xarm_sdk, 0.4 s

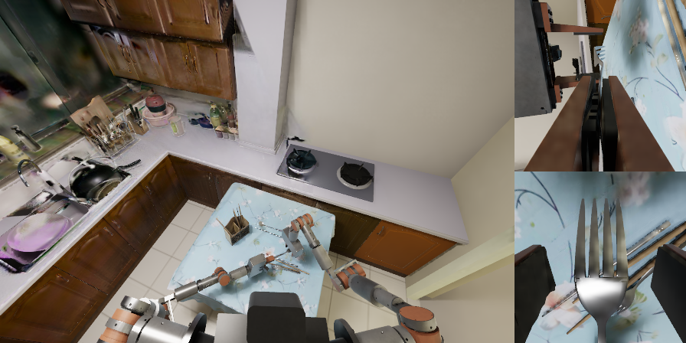R 466 -142 100, 1 -3 -100, -87 -49 1, 56. L 404 -29 115, 48 -85 -20, -10 17 -98, 2. Camera -71 32 1318, 69 3 -72, 3 -100 0
right.set_servo_cartesian([466.1, -142.2, 99.9, 179.6, -1.7, -60.7])
right.set_gripper_position(663)
left.set_servo_cartesian([403.7, -28.8, 115.2, -101.6, -0.4, -150.6])
left.set_gripper_position(29)

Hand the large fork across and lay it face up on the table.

right.set_servo_cartesian([459.6, -130.1, 101.9, 179.6, -1.7, -60.7])
right.set_gripper_position(660)
left.set_servo_cartesian([403.2, -28.9, 114.3, -104.2, -32.9, -142.9])
left.set_gripper_position(0)
